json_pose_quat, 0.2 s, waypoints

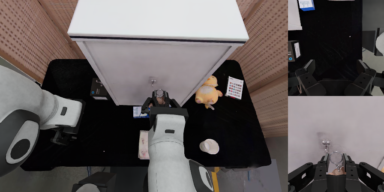R 443 -50 362, 90 5 -44, 3 -100 -4, 28. L 322 250 303, -4 -2 -100, -100 0 4, 85. Camera 263 -3 797, 37 2 -93, 8 -100 1
{"right": {"position": [0.443, -0.050, 0.362], "rotation": [0.026, -0.849, -0.002, -0.528], "gripper": 0.028}, "left": {"position": [0.322, 0.250, 0.303], "rotation": [0.020, 0.707, -0.707, -0.008], "gripper": 0.085}}

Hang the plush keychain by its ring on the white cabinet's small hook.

{"right": {"position": [0.449, -0.033, 0.360], "rotation": [0.028, -0.848, -0.001, -0.529], "gripper": 0.000}}
